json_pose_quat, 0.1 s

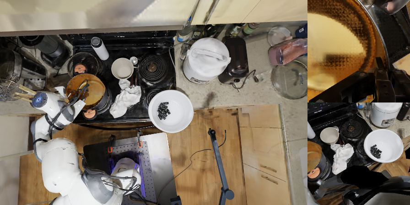R 452 207 185, 0 0 -100, -70 71 -1, 6. Camera 261 -240 1250, 12 -2 -99, -19 -98 0
{"arm": {"position": [0.452, 0.207, 0.185], "rotation": [0.001, -0.379, 0.925, -0.003], "gripper": 0.006}}

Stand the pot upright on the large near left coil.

{"arm": {"position": [0.449, 0.210, 0.147], "rotation": [0.000, -0.385, 0.923, 0.000], "gripper": 0.000}}
